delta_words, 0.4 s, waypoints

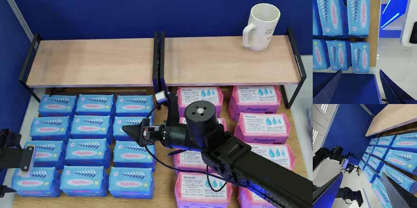R -84 627 341, -90 27 34, 40 81 42, 88. L -397 705 267, 21 98 2, -3 3 -100, 88. Camera 859, -5 83 55, 100 6 0

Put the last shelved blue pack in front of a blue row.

done
